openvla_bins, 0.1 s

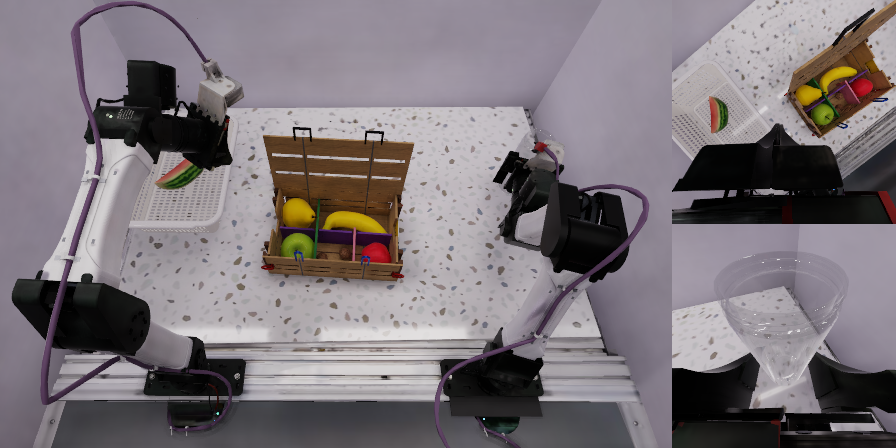R 470 -142 972, 33 -75 57, 94 30 -16, 71. L -211 -132 745, 44 -14 89, 79 53 -31, 0. Camera 850, 0 -50 -87

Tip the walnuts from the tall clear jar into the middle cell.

128 128 127 128 128 128 254 128 128 128 128 128 128 0
